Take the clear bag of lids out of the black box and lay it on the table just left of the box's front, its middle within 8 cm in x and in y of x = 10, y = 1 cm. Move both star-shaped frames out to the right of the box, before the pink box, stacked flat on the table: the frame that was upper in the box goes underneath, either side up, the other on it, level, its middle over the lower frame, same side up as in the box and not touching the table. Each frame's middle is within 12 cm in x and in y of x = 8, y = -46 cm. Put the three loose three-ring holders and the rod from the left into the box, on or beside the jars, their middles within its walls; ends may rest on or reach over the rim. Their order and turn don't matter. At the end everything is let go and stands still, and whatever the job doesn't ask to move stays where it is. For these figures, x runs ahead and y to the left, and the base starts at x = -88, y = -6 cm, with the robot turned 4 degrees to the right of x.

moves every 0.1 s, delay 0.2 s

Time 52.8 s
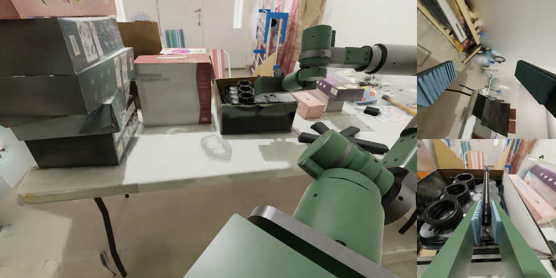C534 R556566421500545589600494503013e637525359 L373535186426535557472406520086e374550094 E448534

R500511500
R500505500501499500521
R500501500500499500521
R500500500500500500512
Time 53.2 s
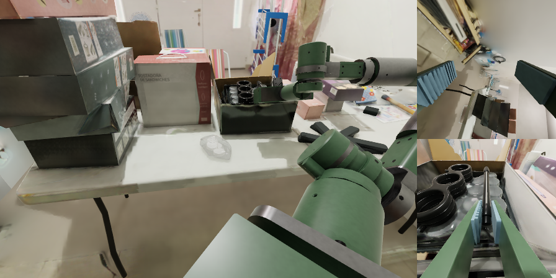C534 R556571421500544590600494503017e637529361 L373535186426535557471406520086e374550094 E448534

hold
hold
hold
hold
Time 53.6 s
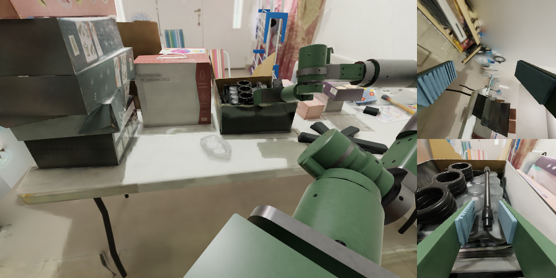C534 R556572421499544590600494504034e638529360 L373535186426535557471406520086e374550094 E448534

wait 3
R500489500
R500479500
R502466494
R503455488
R504455480
R505459473
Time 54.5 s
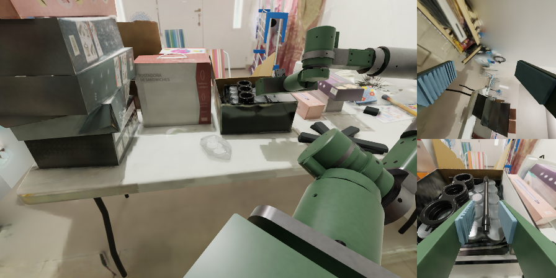C534 R556561419499544590600494504034e639525356 L373535186426535557471406520086e374550094 E448534

R504469478
R504479485
R502490492
R500497498
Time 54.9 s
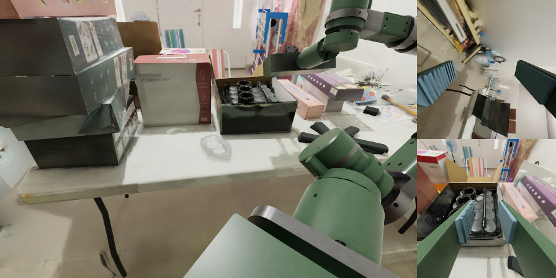C534 R557546410499544590600494504034e640518347 L373535186426535557471406520086e374550094 E448534

hold
hold
hold
hold
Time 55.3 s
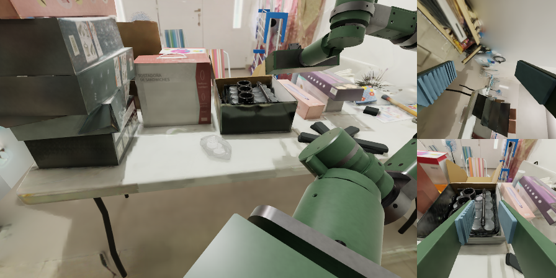C534 R558544409499544590600494504034e640517346 L373535186426535557471406520086e374550094 E448534

hold
hold
hold
hold
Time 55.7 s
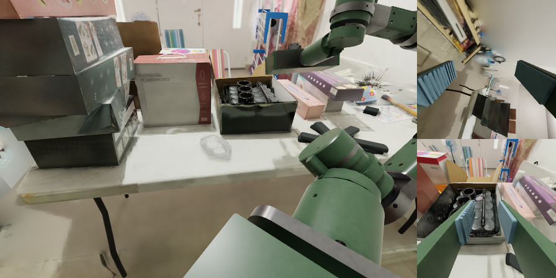C534 R558544409499544590600494504034e640517346 L373535186426535557471406520086e374550094 E448534

hold
hold
hold
hold
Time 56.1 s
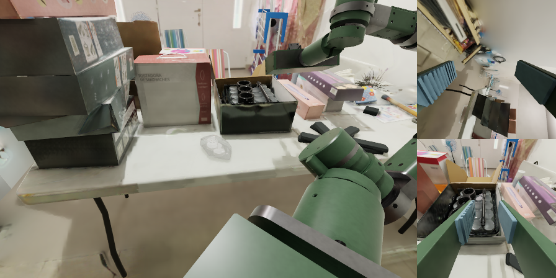C534 R558544409499544590600494504034e640517346 L373535186426535557471406520086e374550094 E448534

done
